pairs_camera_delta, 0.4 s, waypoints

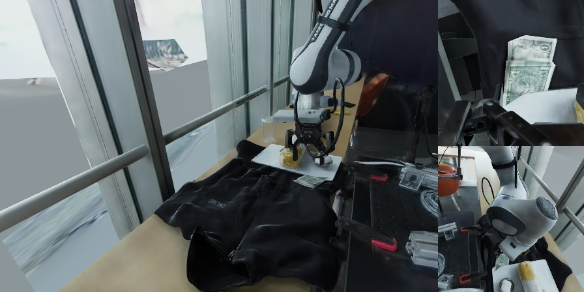R 288 53 680, 11 96 24, -69 -11 72, 83. Camera 404, -8 -90 -42

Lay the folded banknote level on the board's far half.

position x=+2 y=+65 z=+6 rotation rx=+3.1 ry=+7.5 rz=+4.7 grip=-1
